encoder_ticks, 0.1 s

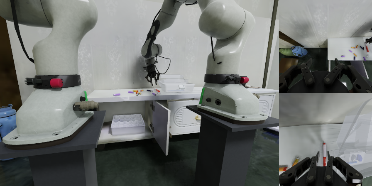R joints 16 28 -3 -115 -15 137 29, 580 -206 385, -2 -23 -97, -7 -97 23, 33. L joints 5 -65 6 -162 2 125 7, 346 364 721, 48 1 -88, 1 -100 0, 88. Camera -405 121 498, 96 -19 -19, -19 -98 0
2233,2365,2012,743,1876,3602,2378,33,2103,1309,2116,203,2076,3471,2128,88

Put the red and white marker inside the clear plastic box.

2231,2392,2004,736,1871,3639,2378,33,2103,1309,2116,203,2076,3471,2128,88
